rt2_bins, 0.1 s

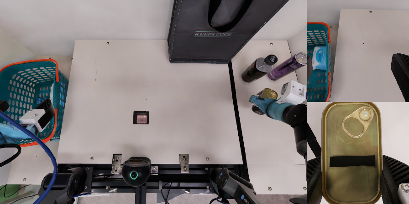R 274 -448 244, 38 -22 -90, -49 -87 1, 53. L 215 293 470, 75 0 -66, 2 -100 2, 94. Camera 122 -20 838, 27 0 -96, 0 -100 0

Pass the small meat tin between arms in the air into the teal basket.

0 126 138 134 126 127 132 221 128 128 128 128 128 128 0
